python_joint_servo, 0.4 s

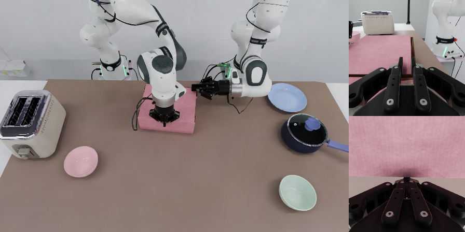R joints 54 17 -24 -107 9 123 -147, 516 -63 90, 0 -1 -100, 9 100 -1, 0. L joints -7 -2 -10 -156 -95 98 152, 327 73 121, -8 -99 -11, -100 8 0, 18. Camera 1052 -32 900, -58 1 -81, 0 100 2
right.servo_j([0.945, 0.302, -0.417, -1.873, 0.155, 2.142, -2.566])
right.gripper.move(0.000)
left.servo_j([-0.122, -0.041, -0.174, -2.715, -1.653, 1.719, 2.652])
left.gripper.move(0.018)

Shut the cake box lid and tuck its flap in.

right.servo_j([0.949, 0.213, -0.435, -1.833, 0.109, 2.020, -2.551])
left.servo_j([-0.122, 0.002, -0.173, -2.698, -1.652, 1.721, 2.682])
left.gripper.move(0.017)
